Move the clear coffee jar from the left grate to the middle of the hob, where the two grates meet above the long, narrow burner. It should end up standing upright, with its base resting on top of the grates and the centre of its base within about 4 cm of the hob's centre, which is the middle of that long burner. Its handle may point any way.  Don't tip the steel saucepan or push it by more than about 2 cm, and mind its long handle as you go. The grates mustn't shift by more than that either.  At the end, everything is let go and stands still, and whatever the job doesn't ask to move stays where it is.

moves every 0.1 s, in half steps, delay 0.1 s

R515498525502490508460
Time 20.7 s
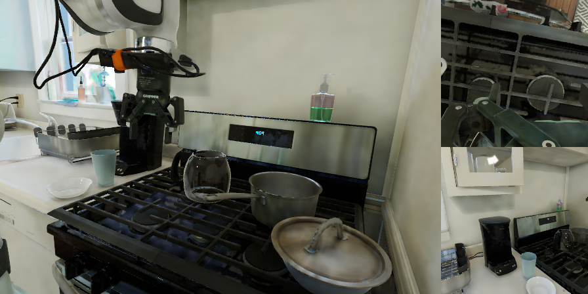C512 R459534388494599490405498531088e396437300

R531496550503482515460
R537496563505478519460
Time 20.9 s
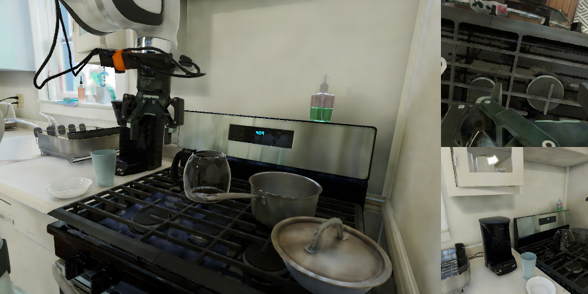C512 R460534389494599490405497530080e397436301

R547496581504474525469
R551496590504470528478
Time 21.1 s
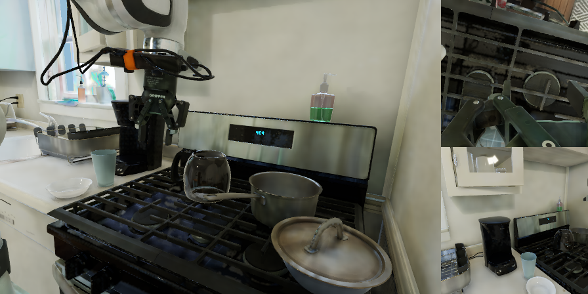C512 R462534392490599491403492524061e401435305

R548496584503472527487
R550496585503472527500
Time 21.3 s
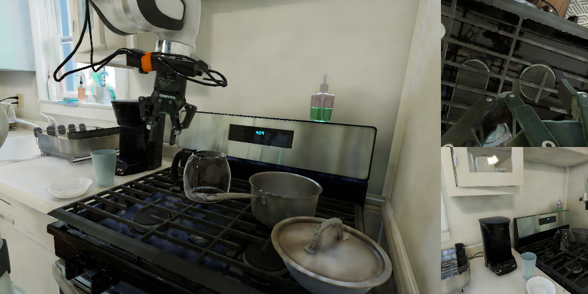C512 R465534398485599492402487518046e406433311

R551496588502470529500
R544494579501472526500
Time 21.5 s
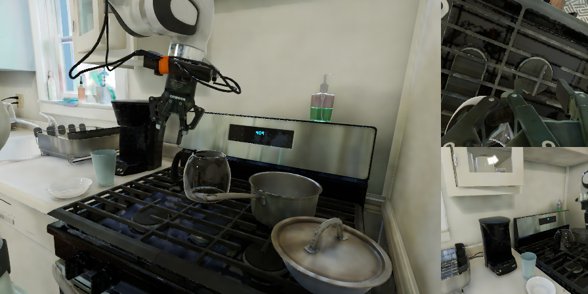C512 R469534403480598492402481511044e411432319

R548494584500470528500
R551496588502468529500
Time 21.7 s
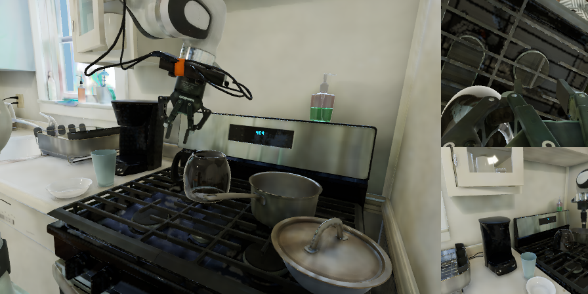C512 R472534408475596492403475504044e415432326

R547496581503472527500
R551500583503470527500
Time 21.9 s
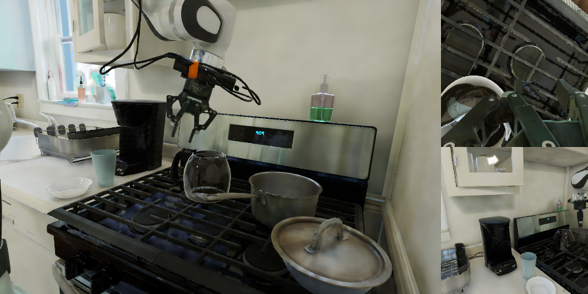C512 R474534414470595490405469497044e420433334

R550500581503470527500
R548500579504472525500
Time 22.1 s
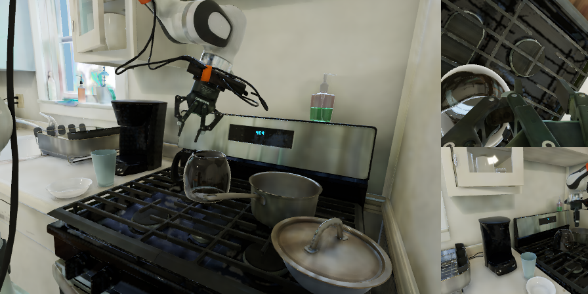C512 R477535419465593489407464491044e424435342

R539498560503480518500
R535498551503482515500
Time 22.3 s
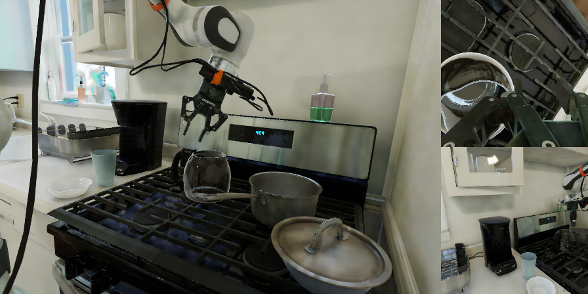C512 R480535424461591487410459485044e428438349

R530496543503484515500
R528494540503486515500
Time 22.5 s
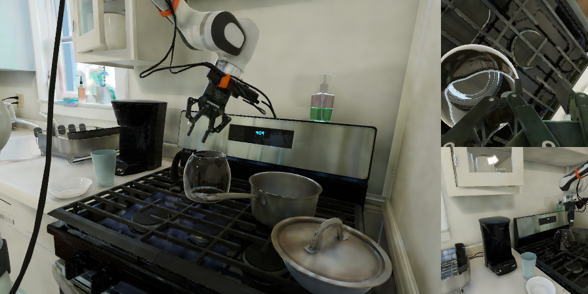C512 R482536427459590486412457481044e431440354

R524494538504488514500
R522496534504490514500
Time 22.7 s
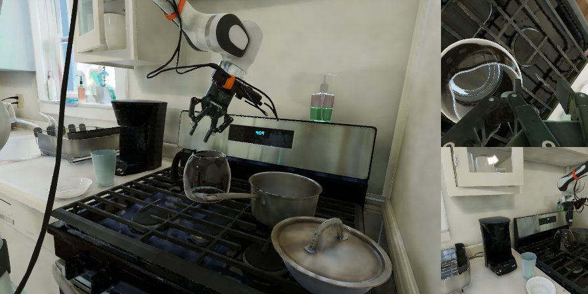C512 R484536429457589485414455478044e433442357

R519496530503490511500
R516494528503490511500
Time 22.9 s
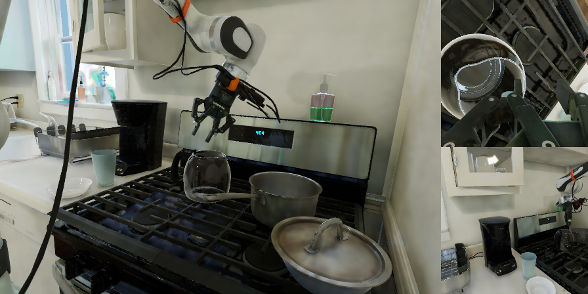C512 R485536431456588484415453477044e434444360

R514494527503490511500
R514494527503490511500
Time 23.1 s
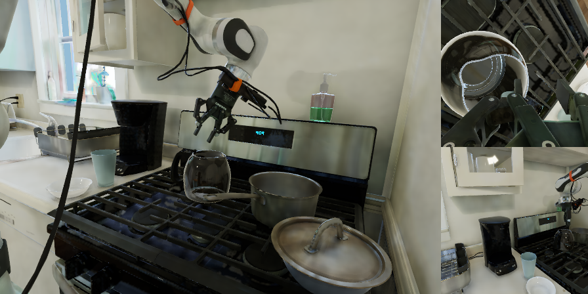C512 R486536432455588483416452475044e436446362

R512494523504494509500
R508494518503496506500
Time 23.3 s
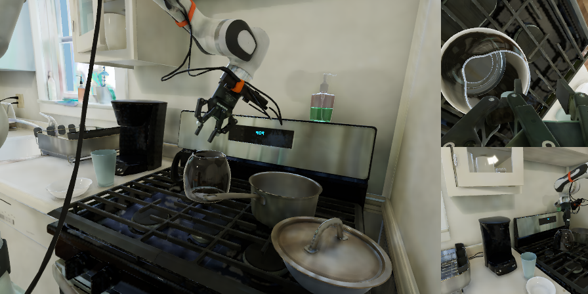C512 R487537433454587482417451473044e437447364

R505492512503496506500
R501490510503496506500
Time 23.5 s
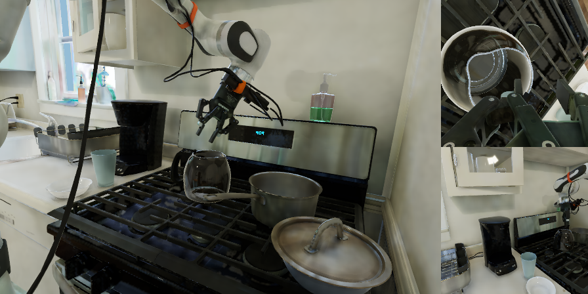C512 R487537434454587482418450473044e438448365

R499490509503498506500
R500490507503498506500
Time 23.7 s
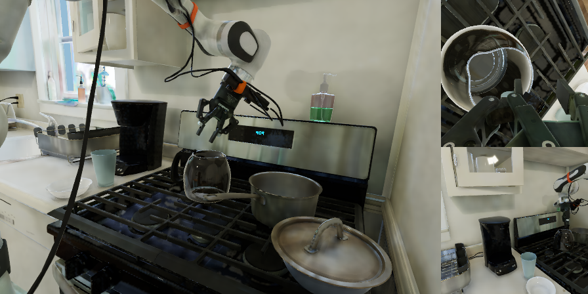C512 R487537434453586482418450472044e438449365

R501494505
R502496504
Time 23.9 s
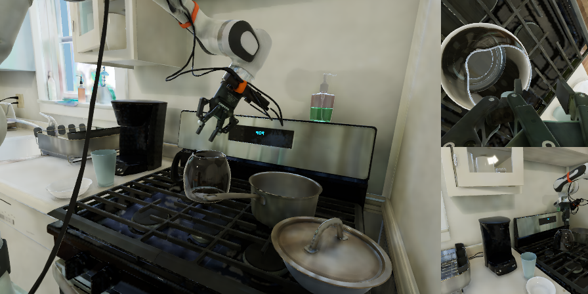C512 R487536435452586482419449472044e439449365

hold
hold
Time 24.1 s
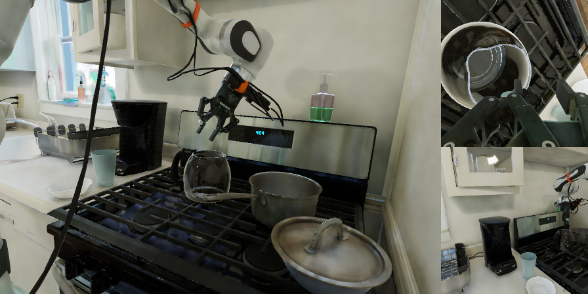C512 R488536435451586483419448471044e439449366

hold
hold
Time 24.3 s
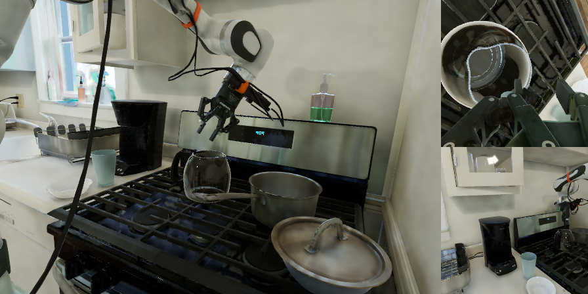C512 R488536435451585483420448471044e439450366

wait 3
R486526496
R474554494
R465570493
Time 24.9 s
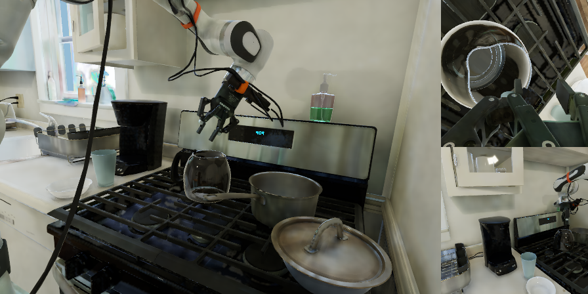C512 R487536435451585482420448471044e439450366

R457586491
R453588486
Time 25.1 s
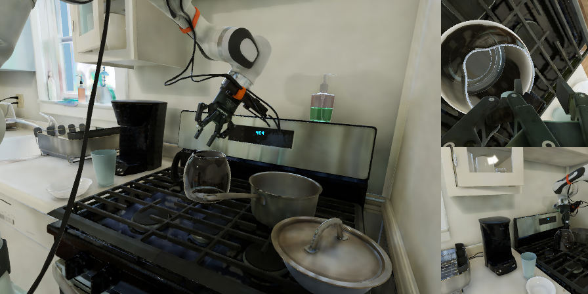C512 R485541435450585482420447471044e439450366

R454582484
R464556486
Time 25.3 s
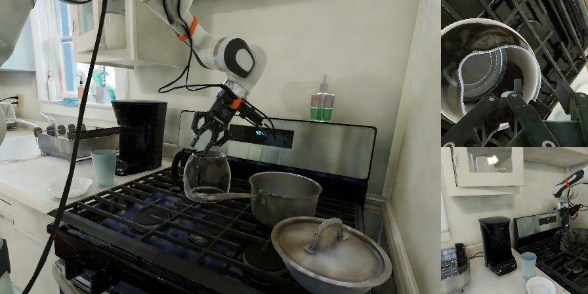C512 R482548435450585481420447472044e439450367

R467544485
R470534487505502496500
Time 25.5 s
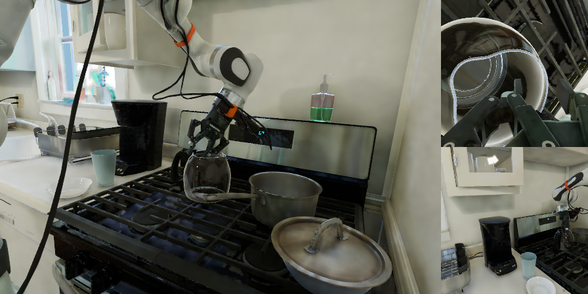C512 R480553434450584481421446472044e438450367

R475526488505502496500
R479514488505500496460
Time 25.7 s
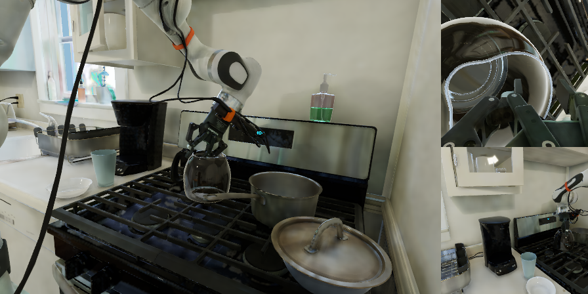C512 R479555433450584481420446472044e438450367

R484504491505500496460
R488498493505500496460
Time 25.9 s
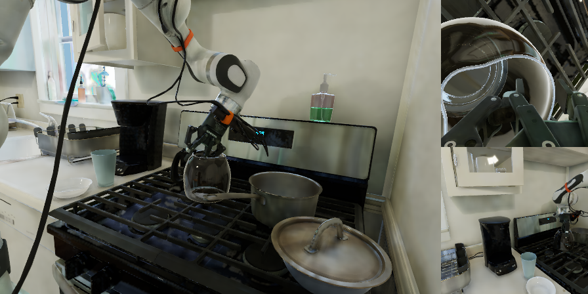C512 R478557433450584481420446472036e438450367

R490498494505500496469
R490500494505500496478
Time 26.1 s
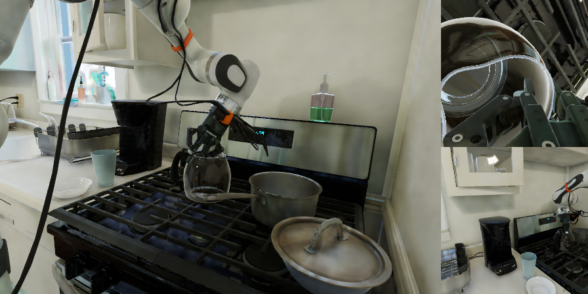C512 R478556433450584481420446472017e437449367

R492504493503500495487
R496508495503500495494
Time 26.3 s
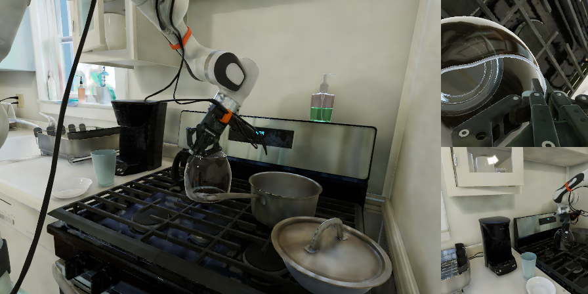C512 R477556433450585482420447471006e437448366

R499508495502500497494
R499506495501500498494
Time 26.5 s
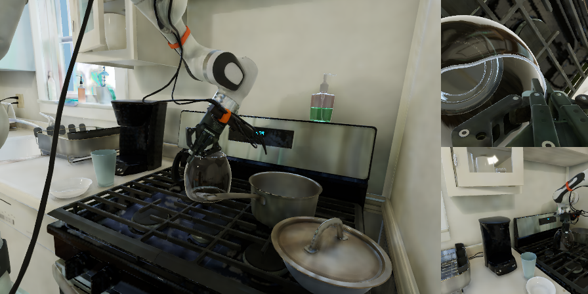C512 R477556433451585483420448471006e436448365

R500506496
R500506496
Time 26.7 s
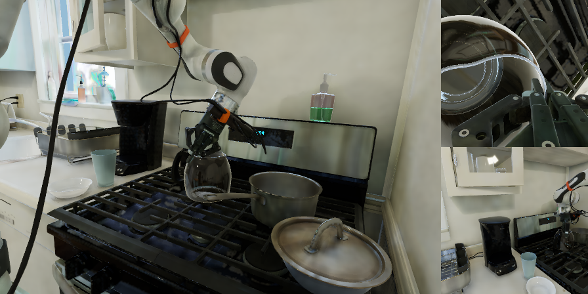C512 R476556433451586483419449471005e436447364

R500506496
R502506497
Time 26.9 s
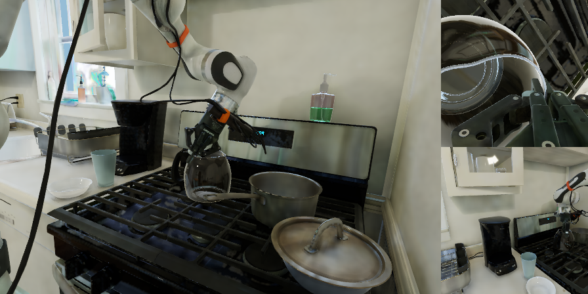C512 R476556433451586484419449471005e435447364

R501482494
R503456490
R503456490
R503456490
R501458494
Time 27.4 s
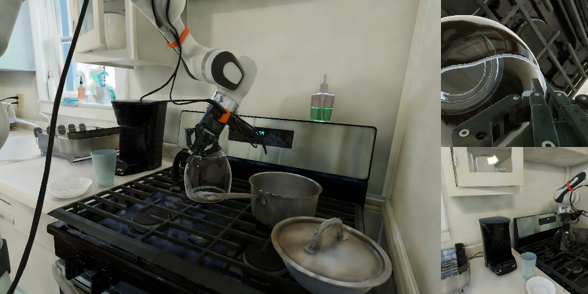C512 R477556432451586484419449471005e435447364

R500456496
R499460497
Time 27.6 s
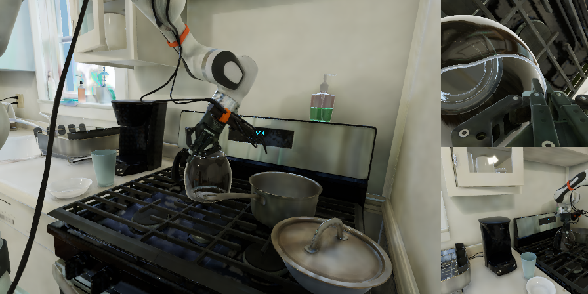C512 R477555432451586484419448471005e435447364

R503470499
R505482503
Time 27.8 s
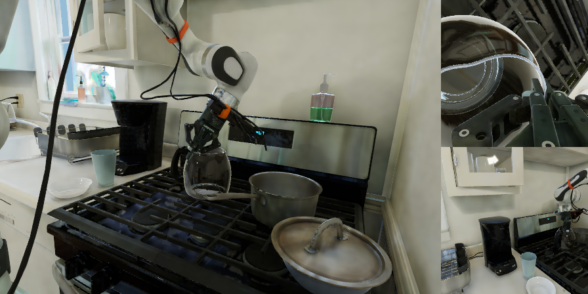C512 R476552431451586483420448470005e435446362

R505496503
R505506503
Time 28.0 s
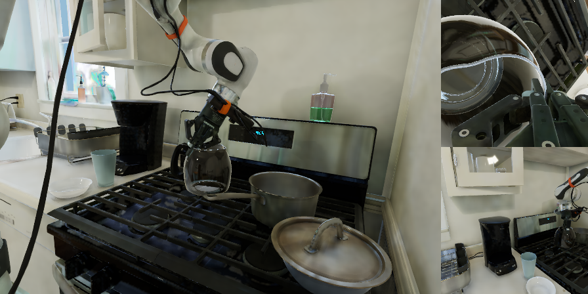C512 R476549431451586483420449470005e434445362

R502510504
R502510504
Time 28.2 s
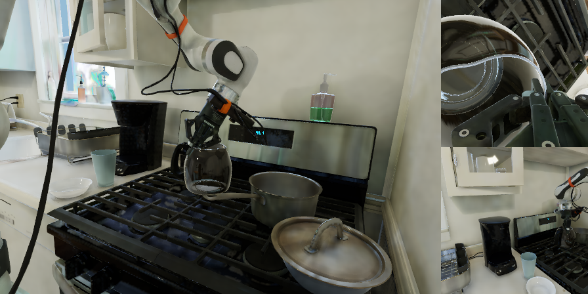C512 R477549431451586483420449470005e434445362

R502508504
R502506504
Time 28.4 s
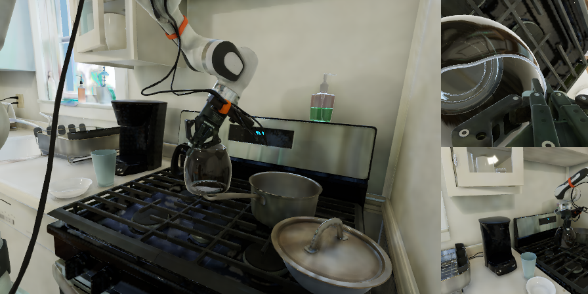C512 R477550431451586483420448470005e434445362

R502504504
R502500504
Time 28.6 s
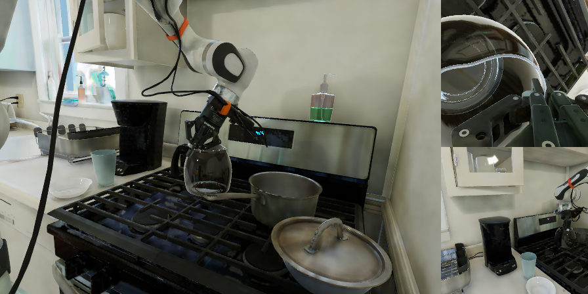C512 R477550431451586483420448471005e435446362

hold
hold
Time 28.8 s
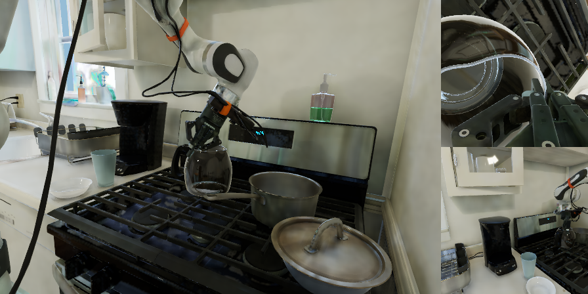C512 R477551431451586483419448471005e435446363

hold
hold
